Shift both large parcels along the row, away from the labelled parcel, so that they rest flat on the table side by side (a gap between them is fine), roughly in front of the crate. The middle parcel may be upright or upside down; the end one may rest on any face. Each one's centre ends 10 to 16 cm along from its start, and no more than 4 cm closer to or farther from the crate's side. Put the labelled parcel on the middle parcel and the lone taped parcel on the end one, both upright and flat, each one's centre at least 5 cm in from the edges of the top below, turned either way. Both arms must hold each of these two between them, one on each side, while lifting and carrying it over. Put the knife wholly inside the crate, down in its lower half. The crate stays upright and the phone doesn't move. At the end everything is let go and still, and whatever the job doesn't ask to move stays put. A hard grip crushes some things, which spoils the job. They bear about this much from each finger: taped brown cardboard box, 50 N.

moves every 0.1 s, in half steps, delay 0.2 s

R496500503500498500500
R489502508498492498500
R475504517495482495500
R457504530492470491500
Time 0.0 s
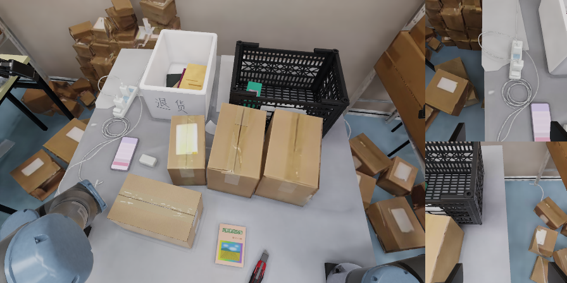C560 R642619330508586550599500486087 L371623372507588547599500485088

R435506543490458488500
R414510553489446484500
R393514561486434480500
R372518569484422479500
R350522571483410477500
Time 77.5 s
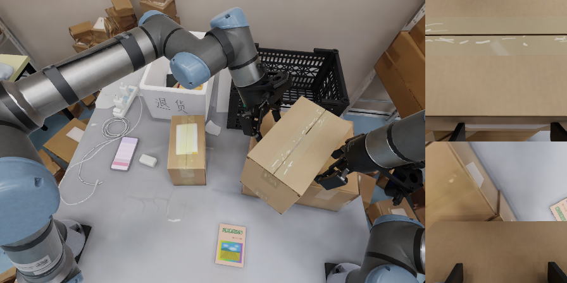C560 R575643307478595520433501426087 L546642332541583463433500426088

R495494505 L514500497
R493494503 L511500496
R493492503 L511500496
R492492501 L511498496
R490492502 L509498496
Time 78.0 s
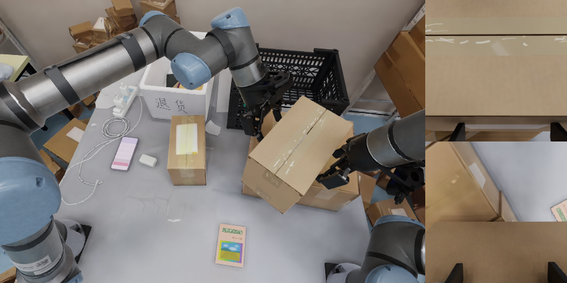C560 R576643307478596520433501426087 L547642332542583463434500425088

R490492502 L509498496
R490494502 L509498496
R490494502 L509500496
R490494502 L509500496
R490494502 L509500496
R490494502 L509500494
R490494502 L509498494
R490494502 L509498494
R501494508501494504500 L518498497500496500500
R510494512501490504500 L524498500500492500500
R517494515501490504500 L529498501500490500500
R524494520500488502500 L535500504500490498500
R526494522500486502500 L540500505500488498500
R531494523500486502500 L542500504500488498500
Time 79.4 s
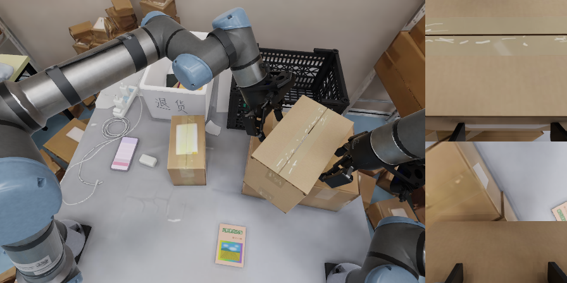C560 R578643308477595520435500424087 L548642332542583464436500423088

R528494521500488502500 L540500505500488498500
R528494521501486504500 L540500505500488498500
R528494521501486504500 L542498504500488498500
R531494523501486504500 L543498504500488498500
R528494519500488502500 L542498504500490500500
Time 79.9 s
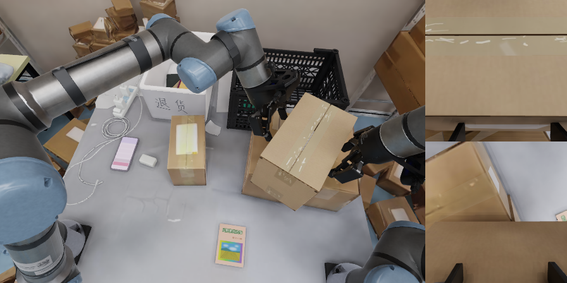C560 R584643311476595518440500420087 L552642333545583467441500419088

R528494521500486502500 L542498504500488498500
R528492521500486502500 L542500504500488498500
R531492523500486502500 L544500506500488498500
R528494521500488502500 L542500506500488500500
R528494521501486504500 L542500506500488500500
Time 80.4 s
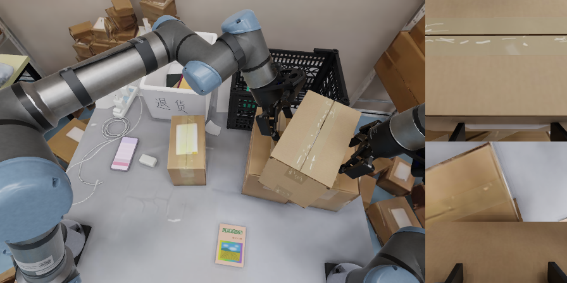C560 R590643315475596516445500416087 L557642334547583470446500416088

R528494521501486504500 L542500506500488500500
R531494523501486504500 L544500506502488498500
R528494521501486504500 L542500506502488498500
R528494521501486504500 L542500506502488498500
R528494521500486502500 L544498506502488498500
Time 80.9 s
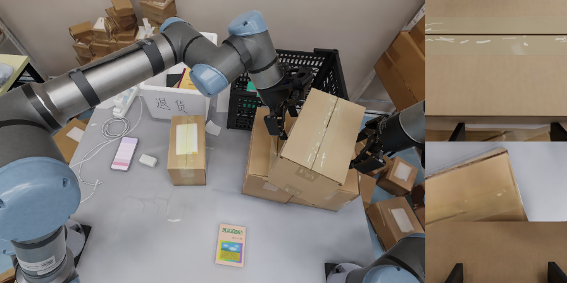C560 R596643318474595515451500413087 L561642335548583473452499413088

R531494523500486502500 L544498508500488498500
R526496522500486502500 L544500506500488498500
R528496521500486502500 L544500506500488498500
R528496521501486504500 L544500508500488500500
R531496523500486502500 L546500508500486500500
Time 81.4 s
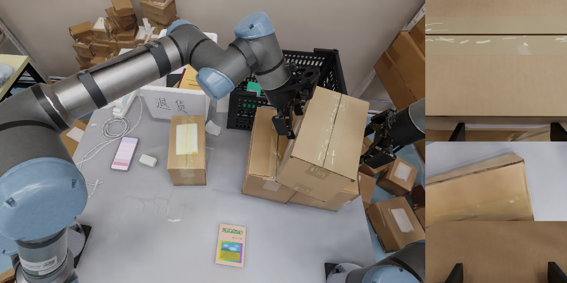C560 R601643321473595513457501410087 L566642336550583476457500410088

R528496521498486502500 L544500508500488500500
R526494522498486502500 L544498508502488498500
R526494522499486504500 L544498508502488498500
R529494523501486504500 L547498510502488498500
R526496522501486504500 L544500508502488498500
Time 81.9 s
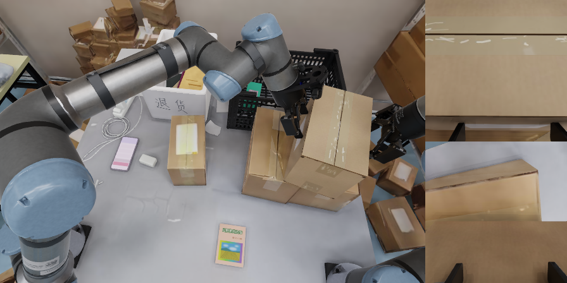C560 R607643324473596511463500407087 L571642337551583479463499407088

R526496522501486504500 L544500508500488498500
R526496522501486504500 L545500510500488498500
R529496523500486502500 L547502510500486500500
R528498521500488502500 L547502510500488500500
R528498521498488502500 L547502512502488500500
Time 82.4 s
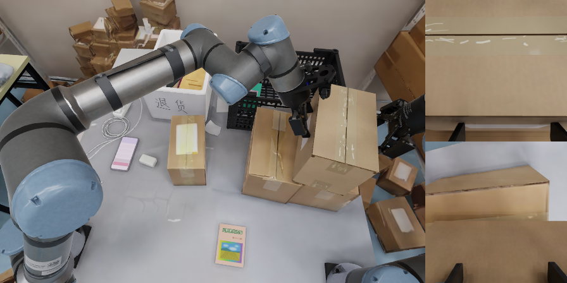C560 R612643327471595510469500405087 L575642338553583482469499405088

R526500522498488502500 L547504512502490498500
R531500523498488502500 L549504513502490498500
R528502521500490502500 L547506514502490498500
R528504519501492504500 L548508516502492498500
R528508519501492504500 L548510516502494498500
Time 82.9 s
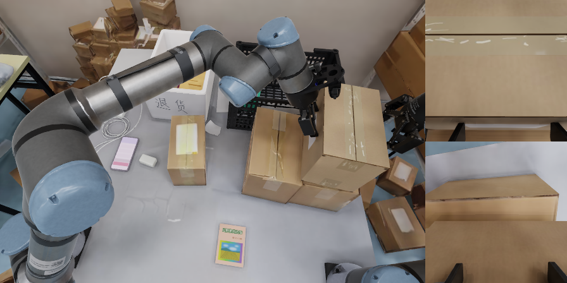C560 R618643331472596508474500403087 L581643339554583486475499403088

R530510519501494504500 L552514517
R526510518 L548514517
R523514516 L546518518
R523518516 L546522518
R523520514 L544524518
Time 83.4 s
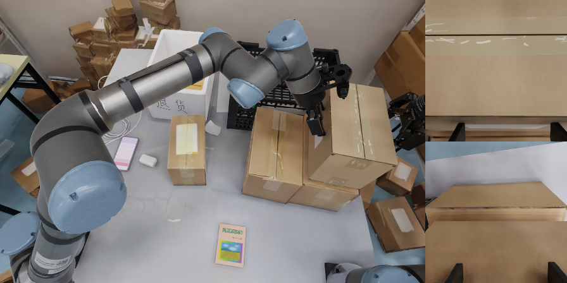C560 R624645333471595507477500403087 L586644341554583487478500403088

R514522512 L535526514
R505522507 L527528511
R501522504 L522526508
R494520501 L515524505
R490514502 L511518504
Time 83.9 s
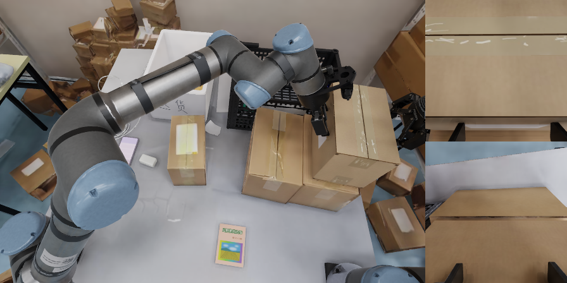C560 R628648335471595507478501403087 L590647343554583487478500403088

R488510500 L509514502
R488506500 L509510502
R488502500 L509506502
R496500499 L501504504
R503500495 L493500507
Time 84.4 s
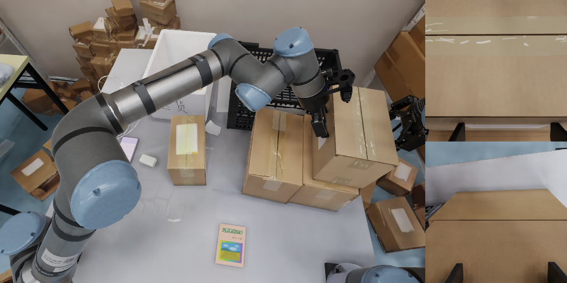C560 R629650335471595507478501403087 L591650343554583488478500403088

R507488495 L487488508
R513478493 L481478510
R515474495 L481474510
R512466498 L485466507
R508460500 L489462506
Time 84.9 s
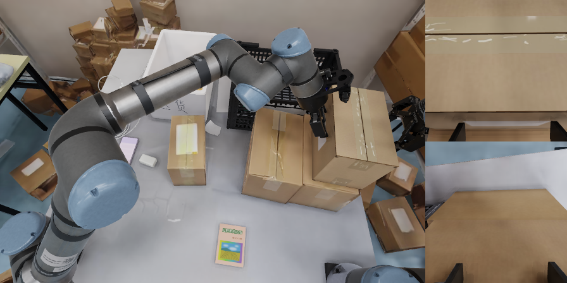C560 R630649335470595507478500402087 L590649343555583488478500403088

R506456501 L491456506
R504460501 L495456505
R502458500 L495454505
R502456500 L497454505
R502454500 L497452505
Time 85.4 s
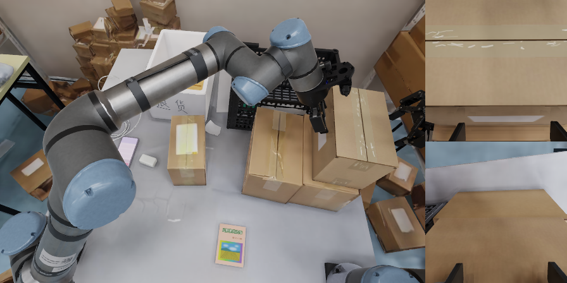C560 R631644335470595507478500402087 L588644344555583487478500403088

R502458500 L497456505
R502456502 L497456507
R500456502 L497456507
R500460502 L497462507
R500470500 L497474507
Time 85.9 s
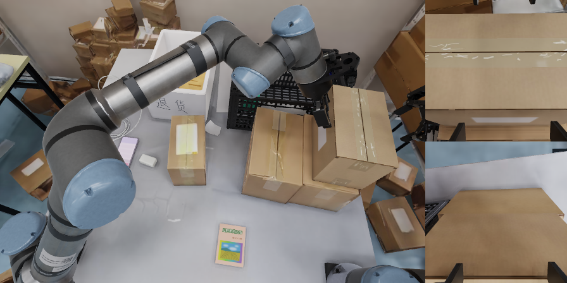C560 R632637334470595507478500402087 L588637344555583488478500403088

R500480500 L499486506
R498488500 L499494506
R498494500 L499498504
R498496502 L501502504
L501502504
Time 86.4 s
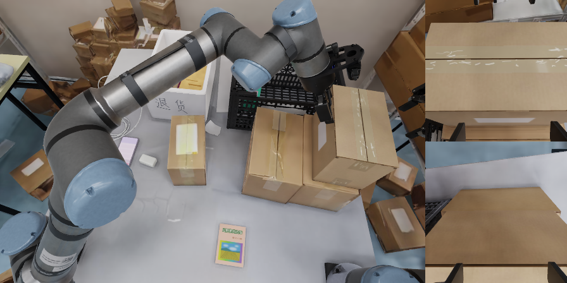C560 R632633334470595507478500402087 L587633344555583488478500403088

L501502504
L501502504
L501502504
hold
hold
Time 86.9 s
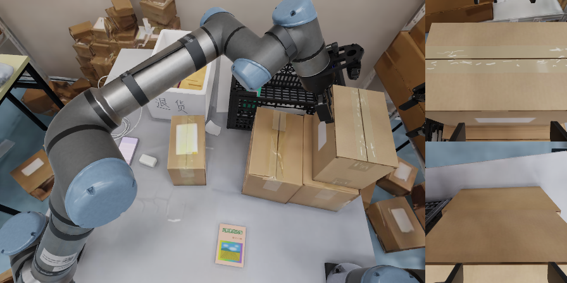C560 R632633335469595507478500402087 L587633344555583488478500403088

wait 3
L494500503500498500500
L481502516
L460506536500496502500
L430506560501496504500
L399510582503494504500
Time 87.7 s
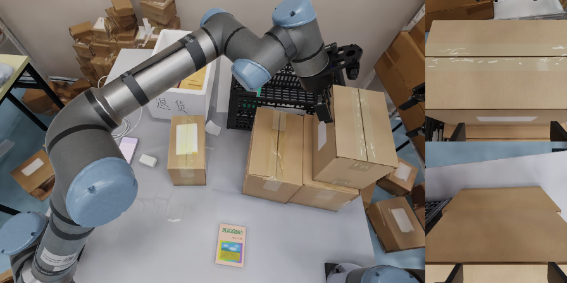C560 R632633335469595507478500402087 L587634345555583488478500402088

L368518602503492506500
L336524612503490506500
L306534618503490507500
L277544615503488507500
L253554605503488507500
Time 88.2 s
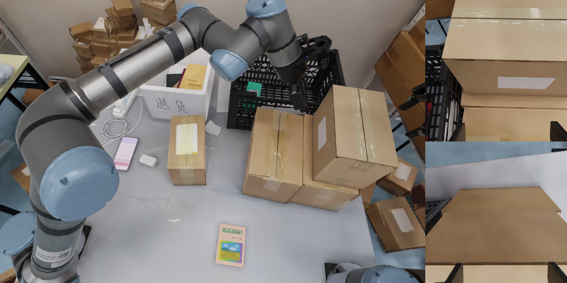C560 R632633335469595507478500402087 L571636358553584491482501402088

L304544575503490506500
L292554561503490506500
L279564545501490506500
L252578532501490508500
L302564519501492506500
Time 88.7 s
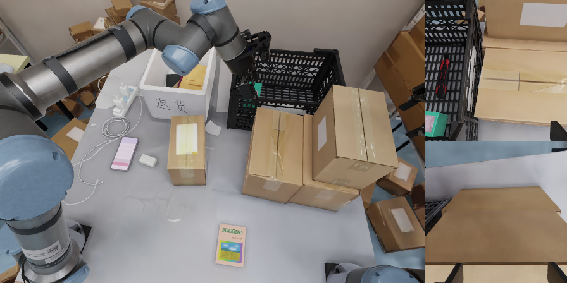C560 R632633335469595507478500402087 L539644373550587495487502401088

L291574502501490506500
L288584485499490504500
L272598467499488504500
L266610448499488504500
L323586454499492504500
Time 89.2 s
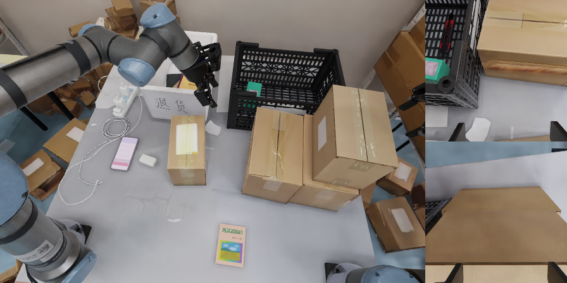C560 R632633335469595507478500402087 L506655376547588498492501400088

L334588441499492504500
L347590435499492504500
L352594426498492502500
L361594422498492502500
L382586424500494502500
